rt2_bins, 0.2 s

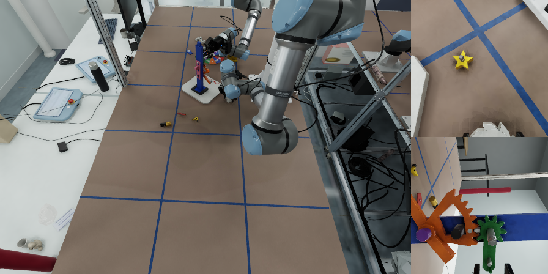R 445 -46 232, 61 79 0, 3 -2 100, 31. L 265 128 28, -14 -22 -97, -85 53 0, 54. Camera 383 1114 1006, 2 -57 -82, -100 -4 0

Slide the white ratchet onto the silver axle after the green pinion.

0 128 128 128 128 128 128 167 128 128 128 128 128 128 217
